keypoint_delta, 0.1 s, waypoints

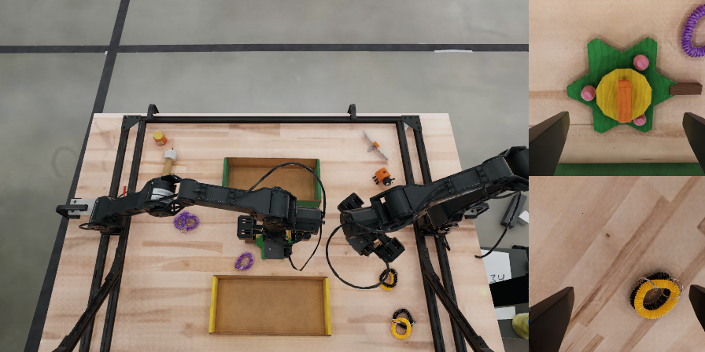R 247 951 252, -14 99 1, -62 -9 78, 80. L 13 965 255, 0 100 0, -100 0 2, 79. Camera 1047, -1 91 41, 100 1 0

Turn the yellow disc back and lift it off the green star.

R500500500501501496496500503 L495501503500501491509497497
